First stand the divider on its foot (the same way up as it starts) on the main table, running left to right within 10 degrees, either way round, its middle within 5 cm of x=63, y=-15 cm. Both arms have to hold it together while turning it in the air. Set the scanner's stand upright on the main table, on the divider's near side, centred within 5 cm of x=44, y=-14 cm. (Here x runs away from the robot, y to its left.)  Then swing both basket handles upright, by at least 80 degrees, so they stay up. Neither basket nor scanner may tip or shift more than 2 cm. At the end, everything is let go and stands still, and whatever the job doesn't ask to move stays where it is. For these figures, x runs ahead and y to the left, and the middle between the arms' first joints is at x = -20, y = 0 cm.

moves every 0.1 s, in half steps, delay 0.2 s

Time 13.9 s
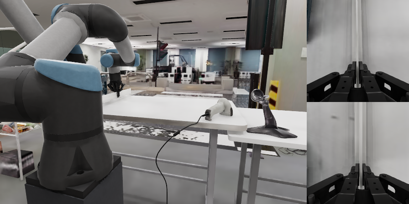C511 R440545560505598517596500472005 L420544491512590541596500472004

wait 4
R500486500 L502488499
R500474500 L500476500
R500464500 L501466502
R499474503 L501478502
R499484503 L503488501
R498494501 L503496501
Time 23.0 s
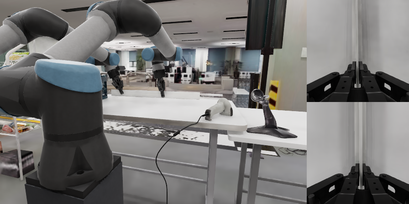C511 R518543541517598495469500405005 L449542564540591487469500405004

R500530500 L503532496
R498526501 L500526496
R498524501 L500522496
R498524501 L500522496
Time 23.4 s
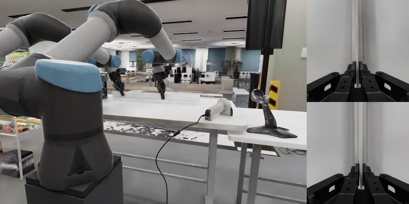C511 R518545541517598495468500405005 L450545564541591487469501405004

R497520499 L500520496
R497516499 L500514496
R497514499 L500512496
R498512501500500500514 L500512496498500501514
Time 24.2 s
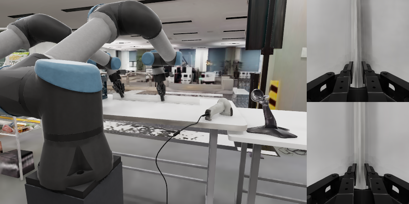C511 R518548541517598495468500405016 L450548564540591487469500405015

hold
hold
hold
hold
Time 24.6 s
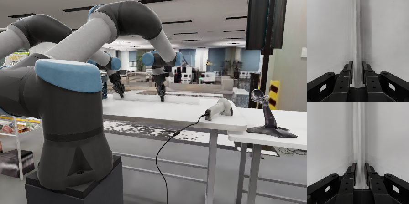C511 R518548541517598495468500405016 L450548563540591486469500405015

hold
R500498500500500500515 L500496500500500500514
R500496500500500500515 L500494500500500500514
R500484500500500500540 L500482500500500500518
R500472500500500500540 L501470502500500500507
R501462502500500500540 L501460502502500499505
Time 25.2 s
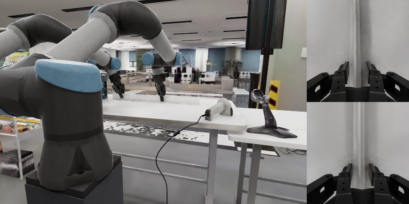C511 R518548541517598494468500405031 L450548563540591486469499405030

R501458502500500500532 L502460504
R501456502502500499520 L501460502
R501454502502500499508 L501460502
R501462502 L501466502
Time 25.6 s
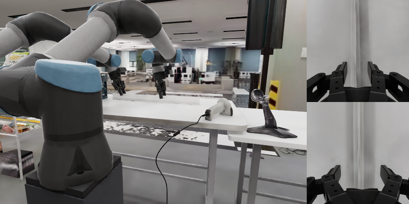C511 R518543541516598494468499405075 L450542563540591486469499405035

R501462502500500500510 L501464502
R501460502502500499510 L501464502
R501452502502500499509 L501456502
R501460502 L501466502
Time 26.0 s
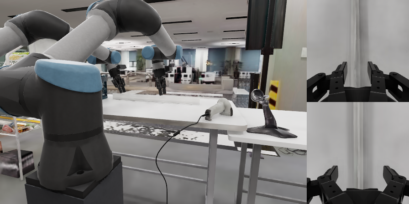C511 R518538541516598494468499405085 L450537563540591486469499405035

R501474502 L501476502
R501484502 L501488502
R501486502 L501490502
R501486502 L501490502
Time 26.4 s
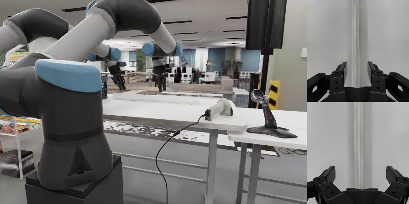C511 R518535541516598494468499405085 L450534563540591486469499405035

R500490500 L501492502
R500494500 L501494502
L501496502
hold
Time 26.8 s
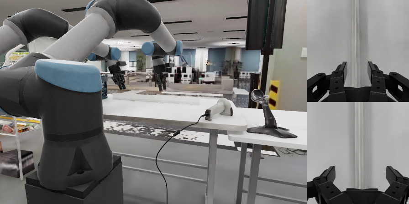C511 R518534541517598494468500405085 L450533563540591486469500405035

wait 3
R502500499
R509498495499498503500
R519496490499494503500
R533494485500490504500
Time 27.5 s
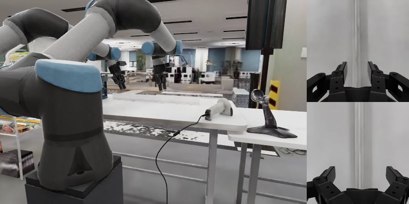C511 R518533541517598494469500405085 L450533564540591487469500405035

R543490479500488504500
R555488476500486504500
R563486469499484507500
R571484463499480507500
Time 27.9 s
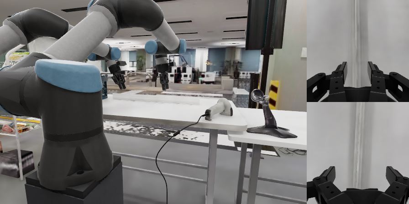C511 R524532538514599495476499403085 L450533564540591487469500405035

R579482456500478509500
R584482449502476508500
R590480444503474510500
R593478440505472509500
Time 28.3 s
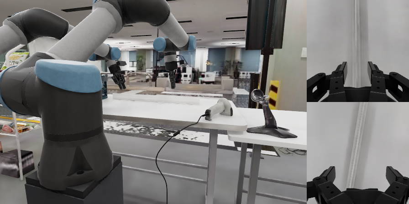C511 R539528529509600497491498400085 L450533564540591487469500405035

R594476435505470509500
R598476428505468506500
R597476422505466506500
R599474418507464505500
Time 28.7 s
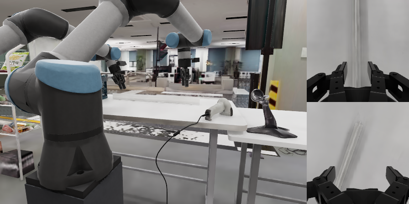C511 R554524519505600501508500400085 L450533564540591487469500405035

R597472413508464507500
R597472409510464506500
R594472403511464503500
R590472401512462501500
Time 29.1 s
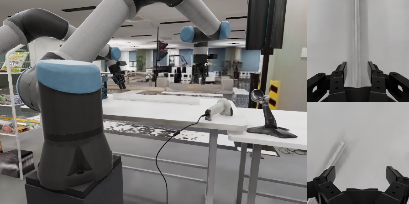C511 R573519502500600507533507406085 L450533564540591487469500405035

R587472398513462500500
R581472396515462499500
R578472394514462497500
R572472392515462494500
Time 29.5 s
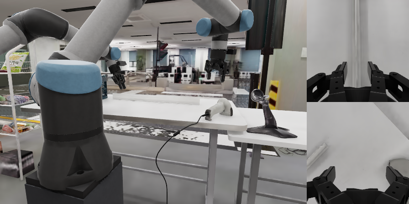C511 R587514486497599514552513416085 L450533564540591487469500405035

R568474392514464493500
R563474392513464491500
R559474392512464489500
R553474395514466488500
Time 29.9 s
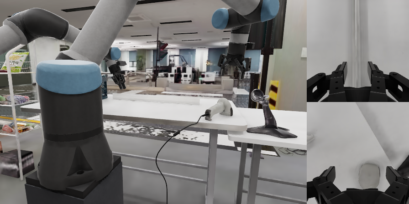C511 R599509467497597522571518432085 L450533564540591487469500405035

R546478399514468488500
R542478403513468486500
R537478406510470485500
R533480408510472485500
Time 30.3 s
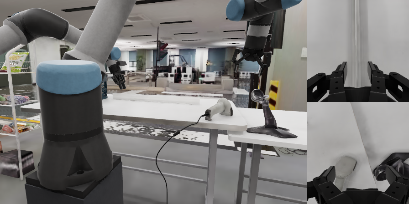C511 R608504449499595530585516451085 L450533564540591487469500405035

R529482413510474485500
R525484419510476485500
R521484428509478486500
R517486434507480487500
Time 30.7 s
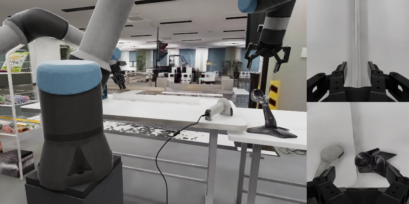C511 R613500432503593537594510469085 L450533564540591487469500405035

R514488441505482488500
R511490447505484488500
R511492456503488489500
R508494464503490492500
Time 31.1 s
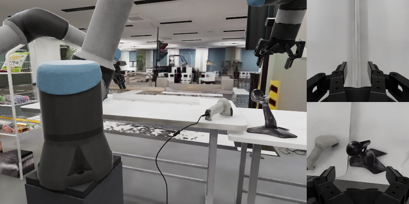C511 R615498423505592540598504479085 L450533564540591487469500405035

R507496474502494495500
R504498482
R502500490
R502502495
